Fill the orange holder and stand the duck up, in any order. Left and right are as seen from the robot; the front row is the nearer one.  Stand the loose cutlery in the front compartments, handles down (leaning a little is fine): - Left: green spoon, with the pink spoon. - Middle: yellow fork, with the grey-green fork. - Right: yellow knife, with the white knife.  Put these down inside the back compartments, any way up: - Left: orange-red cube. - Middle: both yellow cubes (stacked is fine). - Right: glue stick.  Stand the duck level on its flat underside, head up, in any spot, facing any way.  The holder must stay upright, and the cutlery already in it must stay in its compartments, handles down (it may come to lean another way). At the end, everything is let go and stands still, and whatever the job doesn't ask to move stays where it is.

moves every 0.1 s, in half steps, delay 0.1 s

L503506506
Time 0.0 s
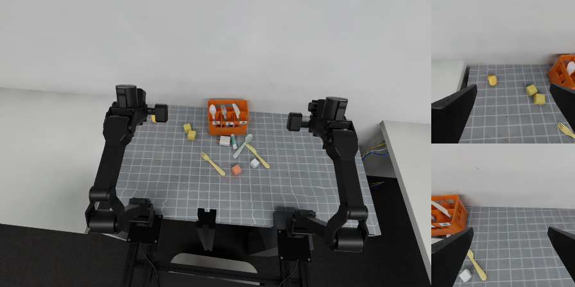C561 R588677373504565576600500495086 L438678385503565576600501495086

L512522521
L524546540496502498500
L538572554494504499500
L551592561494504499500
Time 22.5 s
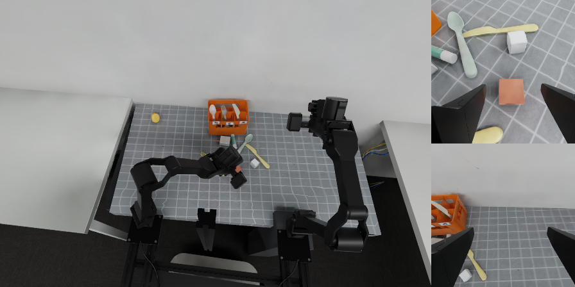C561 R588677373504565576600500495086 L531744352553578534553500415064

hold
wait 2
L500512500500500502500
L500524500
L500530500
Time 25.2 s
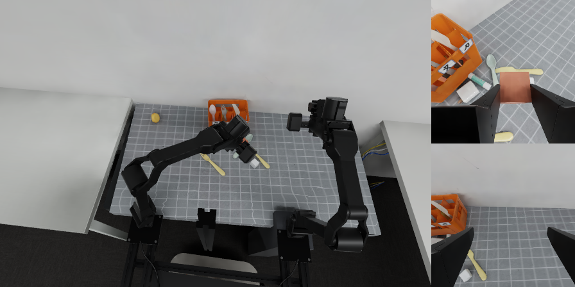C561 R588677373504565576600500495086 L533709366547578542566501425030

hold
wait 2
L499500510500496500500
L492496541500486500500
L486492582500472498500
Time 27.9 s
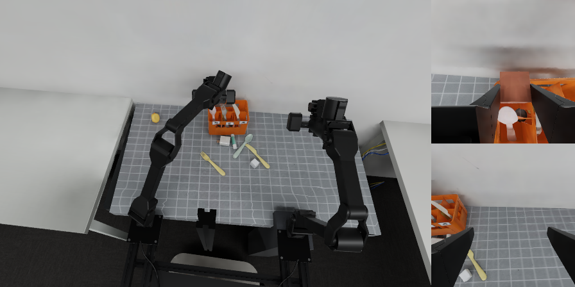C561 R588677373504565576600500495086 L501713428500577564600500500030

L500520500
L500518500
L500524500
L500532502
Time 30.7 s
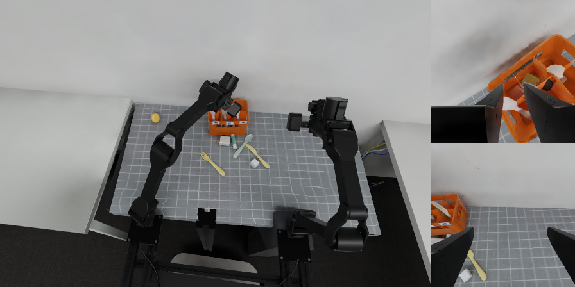C561 R588677373504565576600500495086 L511703419508576565577537448024

L518480478506532521500
L518480476506532521500
L516482476506534523500
L514480478508534523500
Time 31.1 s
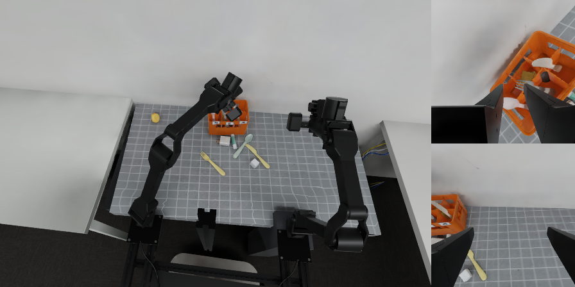C561 R588677373504565576600500495086 L515699414511575566557549434024

L516482478508534523500
L516482478506532523500
L518480476506532523500
L516480476508532523500
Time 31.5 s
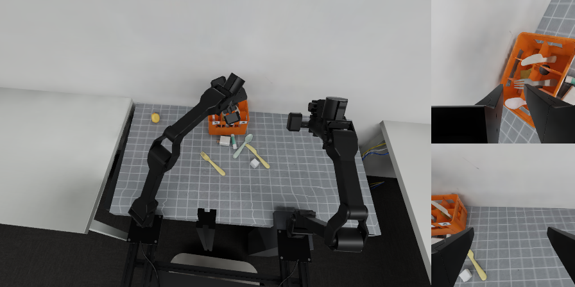C561 R588677373504565576600500495086 L519695410515574566532559426024

L514480476510532523500
L514482476510534521500
L512480477510532521500
L512480477510532523500
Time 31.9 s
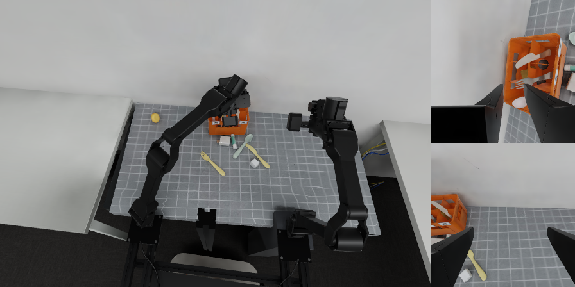C561 R588677373504565576600500495086 L522691405520572566505567426024

L512480477510532523500
L512480477510532523500
L514480476510532521500
L514480476512532523500
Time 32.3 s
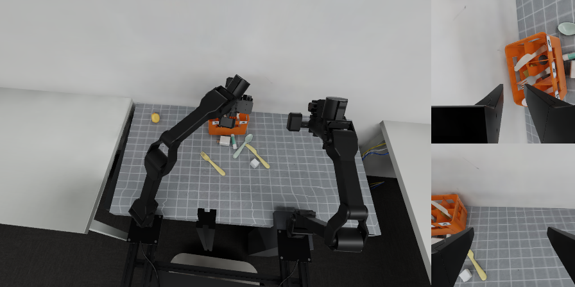C561 R588677373504565576600500495086 L525687399524571566475571434024

L513480474512532523500
L512480477510532521500
L510480477510530521500
L507490487505518514500
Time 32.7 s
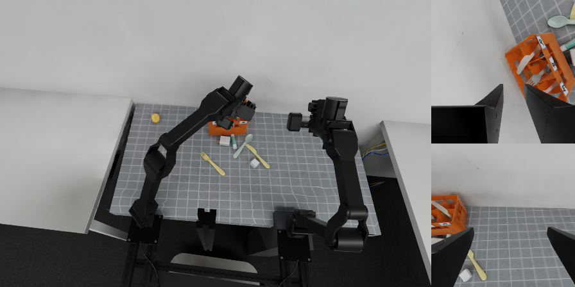C561 R588677373504565576600500495086 L527684395528570565454570445024

L504496496502506504500
hold
hold
hold
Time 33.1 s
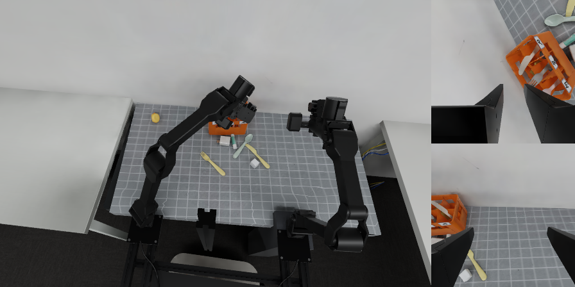C561 R588677373504565576600500495086 L528684394528570566451569447024

hold
L508530501499506506500
L526602501495520525500
L540692496489538545500
L534758480484552558500
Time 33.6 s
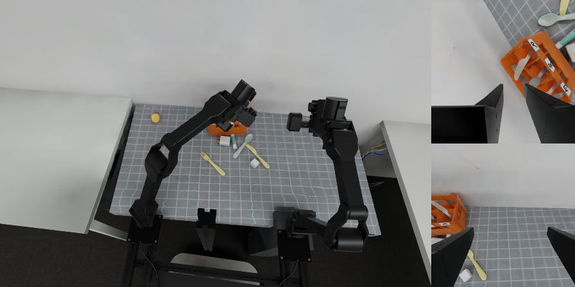C561 R588677373504565576600500495086 L531702394525576559435559452024

L514770460484556558500
L495730450485550550500
L486650461489532531500
L492560483495514513500
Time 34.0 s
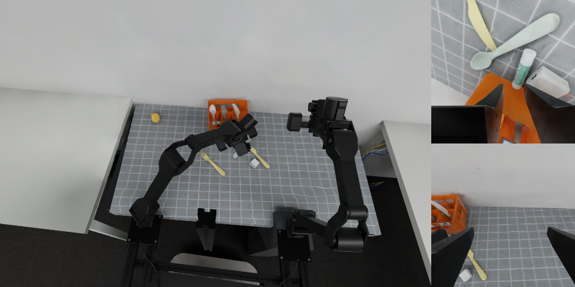C561 R588677373504565576600500495086 L531748384514589542408527474024

L500508496
hold
hold
hold
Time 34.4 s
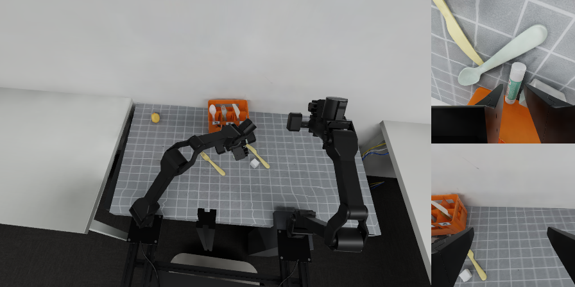C561 R588677373504565576600500495086 L531749384515589542407527475024

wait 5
L500512500500500500508
L498526502500500500508
L500532500500500500505
L500534498
L500532500
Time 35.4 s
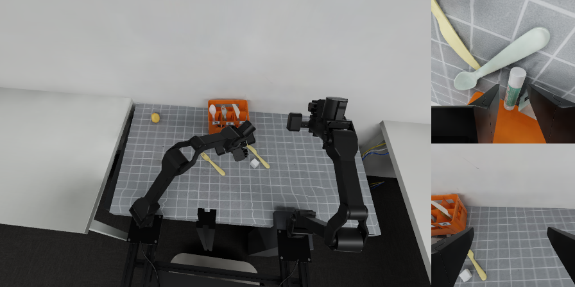C561 R588677373504565576600500495086 L531754384515589542407527475032

L500520500
L500512500
L500510500
L500508500500500500478
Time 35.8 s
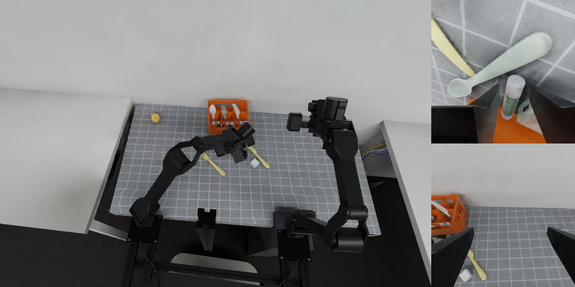C561 R588677373504565576600500495086 L531757384515589542407527475032

L498504498500500500478
L498502498498500500490
L498504498498500502495
L500504500500500500495
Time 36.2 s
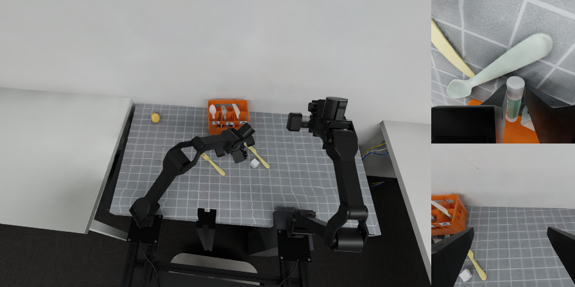C561 R588677373504565576600500495086 L531757384515589542407527475016

L500502500500500500495
L503470488498500500505
L506434481
L510402477
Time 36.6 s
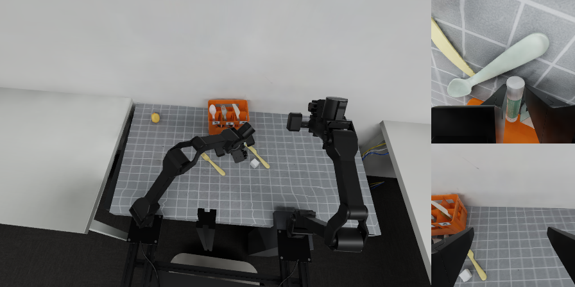C561 R588677373504565576600500495086 L531751382514590542407527475016

L509390475
L504386481
L499384492
L496382500500498498500
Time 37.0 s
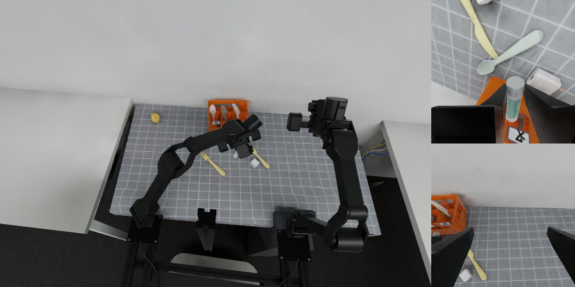C561 R588677373504565576600500495086 L533729379515590542407527475016

L498382502500496496500
L505412514500486484500
L514446521499478474500
L517472528495474470500
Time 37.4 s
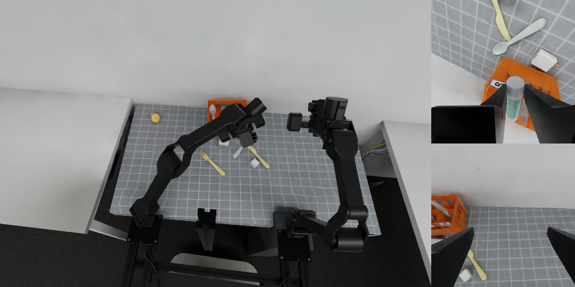C561 R588677373504565576600500495086 L534710382520588544413536467016

L517476528495476468500
L515478529495476468500
L513480531495474468500
L513474529495476468500
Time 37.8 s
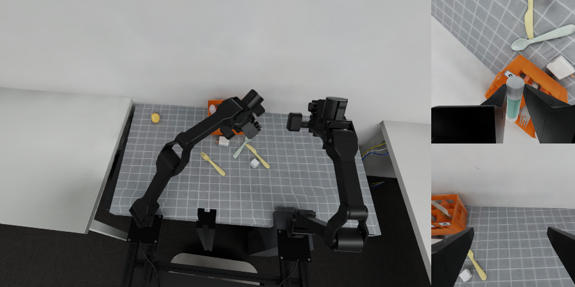C561 R588677373504565576600500495086 L538706388530584546429552452016

L513476529495476468500
L513476529495478468500
L511476529493478469500
L506488516496488480500
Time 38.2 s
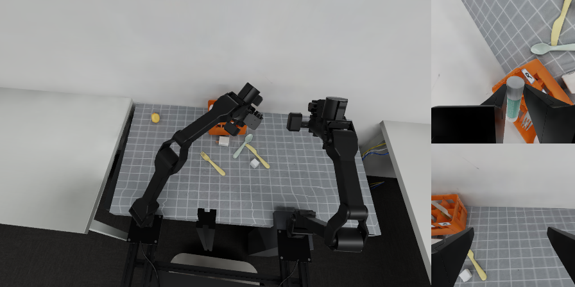C561 R588677373504565576600500495086 L540701394540578549451563440016

L503496506499496494500
hold
hold
hold
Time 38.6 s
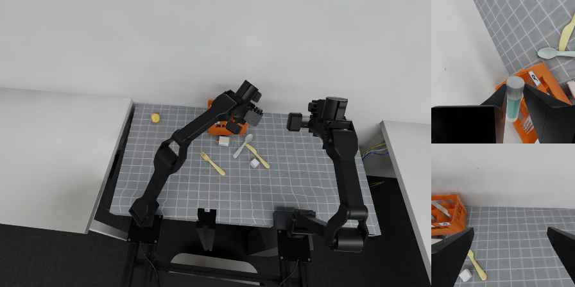C561 R588677373504565576600500495086 L541700395542576549454564439016

hold
L500504502498498498500
L501502508495494492500
L504502516490488485500
L508502523487482475500
L509500533483478470500
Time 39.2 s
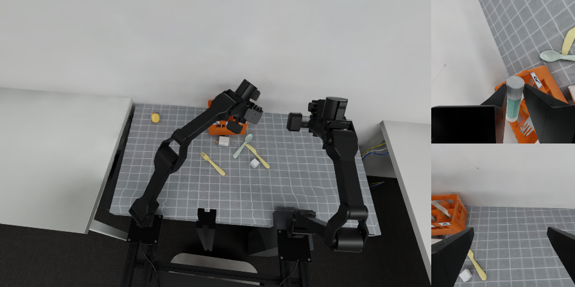C561 R588677373504565576600500495086 L541700398545575549465565432016

L508500537480474464500
L508500541478472460500
L507500546473470456500
L505498548471470455500
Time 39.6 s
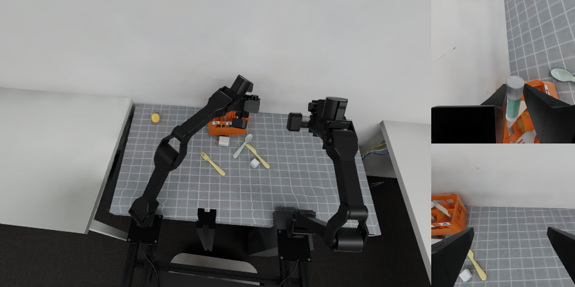C561 R588677373504565576600500495086 L543700407554569548497559419016

L501496550471472453500
L501494548469474453500
L497496547469476455500
L494494543470478459500
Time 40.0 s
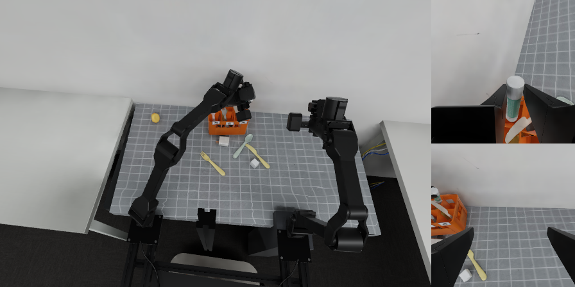C561 R588677373504565576600500495086 L543699417565559548531537412016

L492496539470480461500
L494494535474484464500
L493496531477486470500
L492496523481490476500
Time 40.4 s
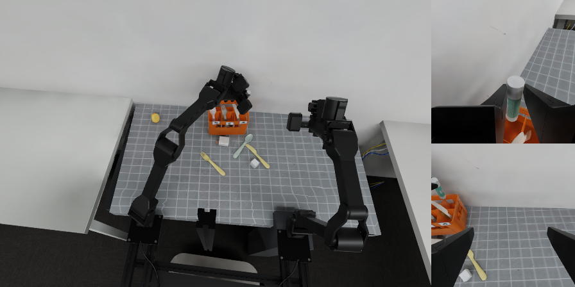C561 R588677373504565576600500495086 L541698425572551547549511413016

L494496517486494481500
L497498508491496489500
L500498502496498496500
hold
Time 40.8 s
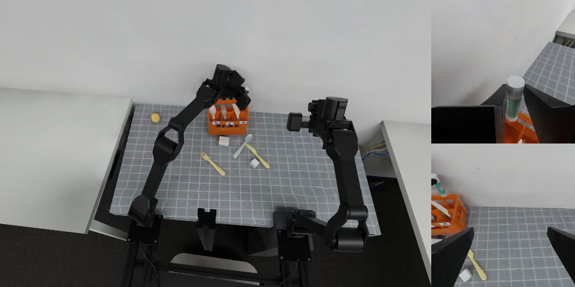C561 R588677373504565576600500495086 L540698427575548547553500415016

hold
hold
hold
L498512500
L500524498
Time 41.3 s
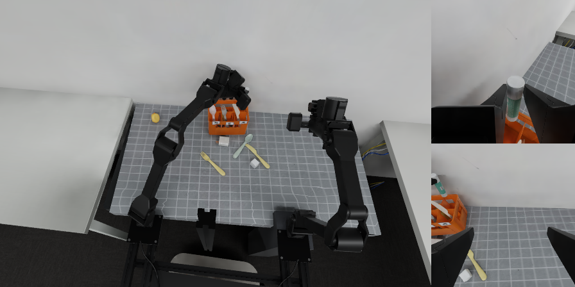C561 R588677373504565576600500495086 L540698427575548547553500415016

L496532500
L498530498
L498524498
L500524498
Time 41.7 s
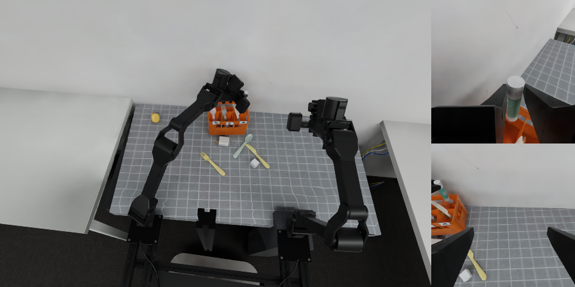C561 R588677373504565576600500495086 L539705427575548546553500415016

L500526500
L500528502
L500528500
L500532500
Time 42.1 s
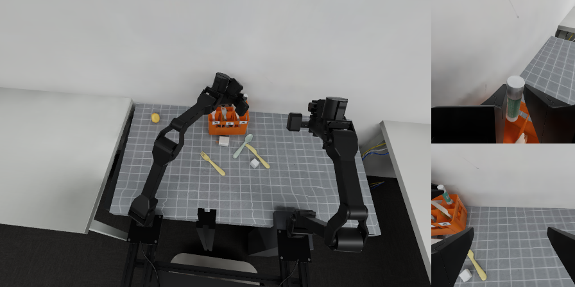C561 R588677373504565576600500495086 L539710427575548547553500415016

L500526500
L500526500
L500528500
L502532500
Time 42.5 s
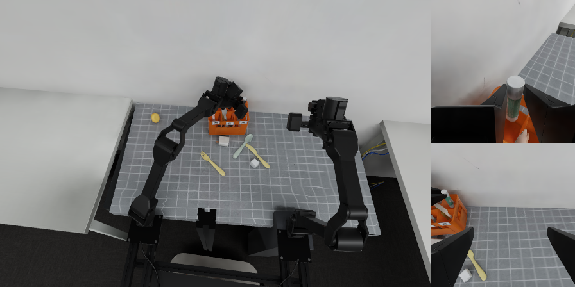C561 R588677373504565576600500495086 L539715427575548547553500415016

L502532500
L500526502
L498518500
L498510500
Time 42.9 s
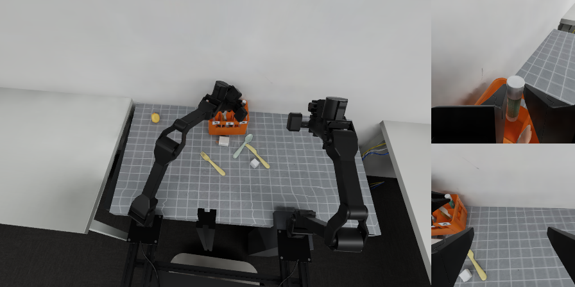C561 R588677373504565576600500495086 L539720427575548547553500415016

L500504500500500500514
L500500500502500500512
L500500500502500500507
hold
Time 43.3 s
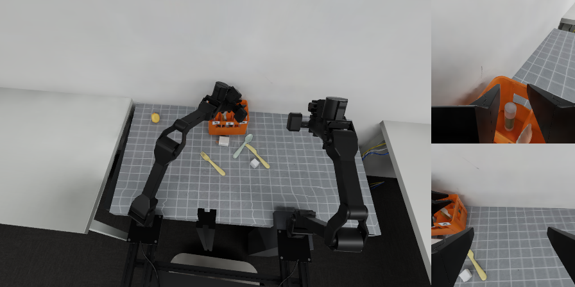C561 R588677373504565576600500495086 L539721427575547547553501415025

hold
hold
hold
L500464496
L496428496498500498500
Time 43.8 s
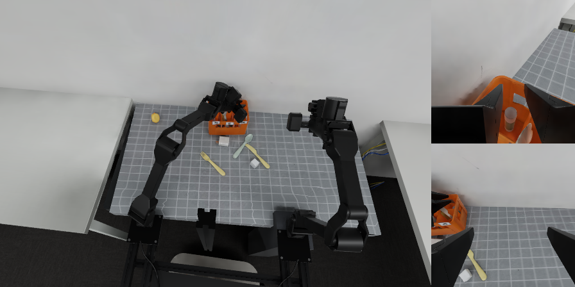C561 R588677373504565576600500495086 L539720427574548547553501415025

L481414490489490493540
L462420486481480490540
L452446481473474489536
L450460481471472489514
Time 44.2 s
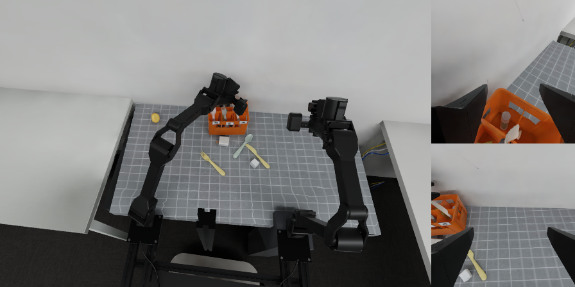C561 R588677373504565576600500495086 L533704425572549550562489422070

L450464479473472489505
L448462481474472487500
L450462479474472487500
L450462481474472487500
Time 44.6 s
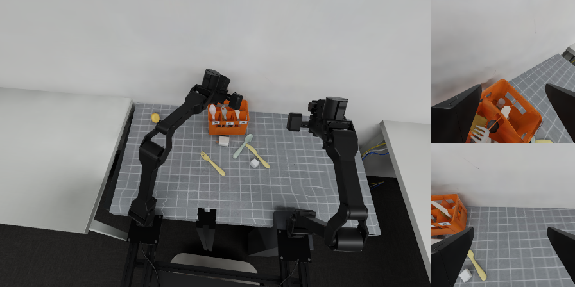C561 R588677373504565576600500495086 L523696421566552555574471439075

L450464479474472485500
L450464481476470484500
L450462481476470484500
L450462479476470484500
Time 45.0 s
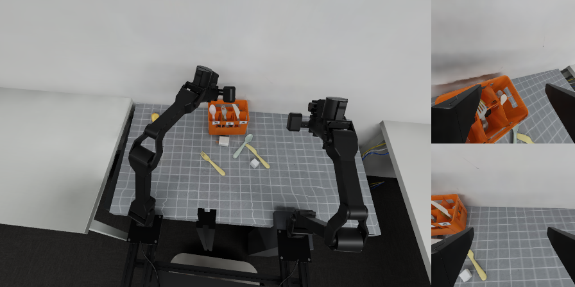C561 R588677373504565576600500495086 L512689418559555559581455462075

L450464479478472484500
L452466481478472486500
L473480489487482491500
L492492497496494496500
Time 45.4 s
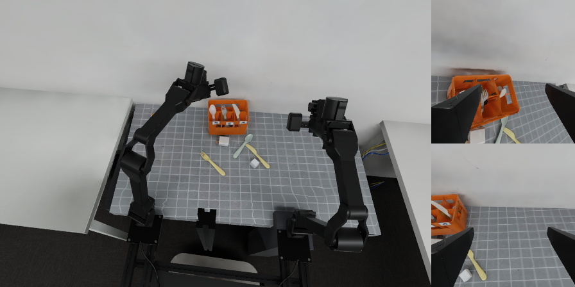C561 R588677373504565576600500495086 L503682414553558562581443484075

hold
hold
hold
hold
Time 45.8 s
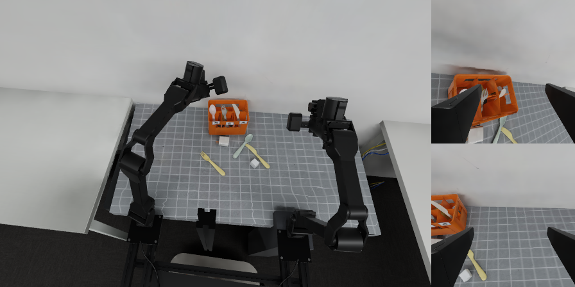C561 R588677373504565576600500495086 L503682414553558562581443484075

L486520503492494501500
L453564511470478503500
L411618513444458506500
L380650504428442507500
L370648489426438508500
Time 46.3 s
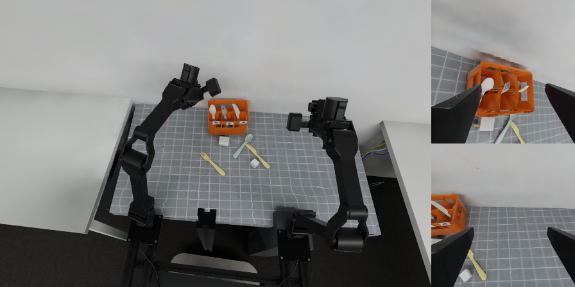C561 R588677373504565576600500495086 L484706414533581548581450530075

L385622476437444509500
L425576478458462506500
L471528489484484504500
L496504498
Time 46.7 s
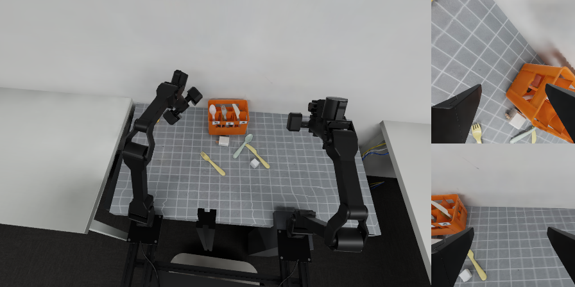C561 R588677373504565576600500495086 L470719410520592533573463558075

hold
hold
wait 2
L489506507498498498500
L457522529492488499500
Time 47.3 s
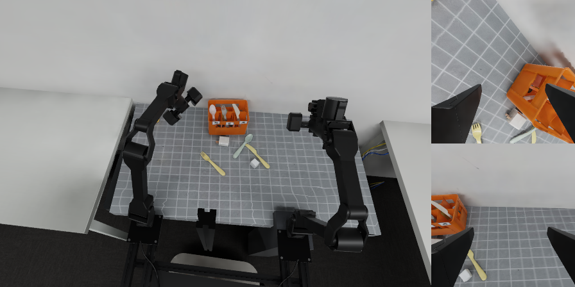C561 R588677373504565576600500495086 L469720411520592533572463559075

L415546549482474500500
L380564561476464496500
L357578557471458495500
L348584546471456493500
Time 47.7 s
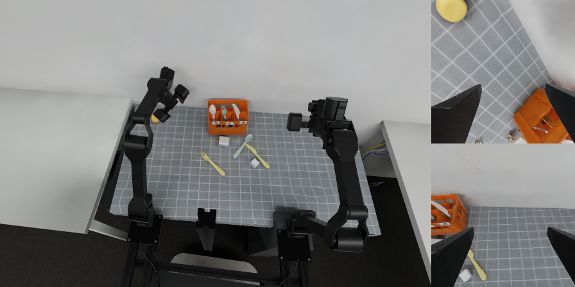C561 R588677373504565576600500495086 L449731420516596523557472577075

L352582529475458493500
L379570514479468494500
L426546504487480495500
L472518501496492498500
